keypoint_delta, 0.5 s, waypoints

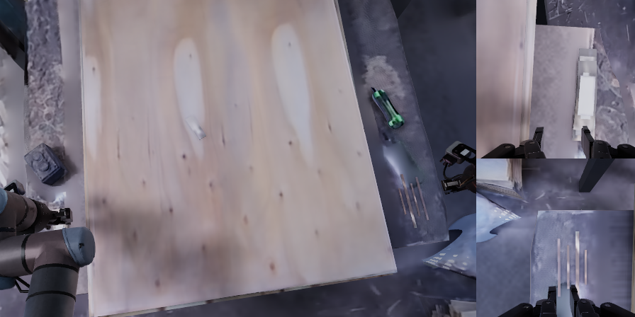R 566 977 188, 0 100 0, -99 0 -14, 18. L -476 990 100, 0 100 0, -98 0 -19, 46. Camera 1141, 0 96 27, 100 0 0

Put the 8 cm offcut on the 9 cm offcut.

R500500500504500500495500499 L659498627499499487500499514
